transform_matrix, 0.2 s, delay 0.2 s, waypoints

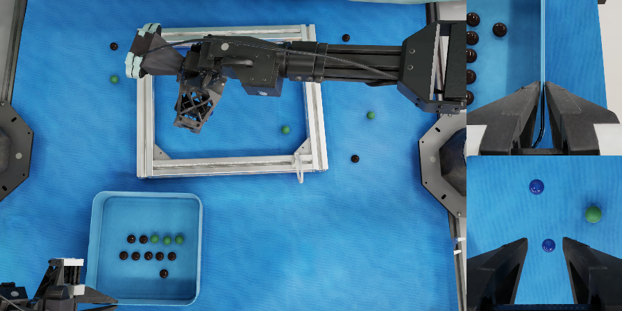R 103 62 69, 6 19 -98, 96 -28 0, 28. L -258 193 62, 0 -73 -68, -100 0 0, 3. Camera -159 11 791, 21 -3 -98, 2 -100 3
right matrix: 0.275 0.960 0.056 0.103 0.941 -0.281 0.188 0.062 0.196 0.001 -0.981 0.069; gripper: 0.028
left matrix: -0.002 -1.000 0.003 -0.258 -0.681 -0.001 -0.732 0.193 0.732 -0.004 -0.681 0.062; gripper: 0.003

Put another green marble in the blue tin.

right matrix: 0.277 0.959 0.054 0.131 0.941 -0.282 0.185 0.056 0.192 0.000 -0.981 0.057
left matrix: -0.004 -1.000 0.003 -0.258 -0.681 0.000 -0.732 0.193 0.732 -0.005 -0.681 0.061; gripper: 0.000
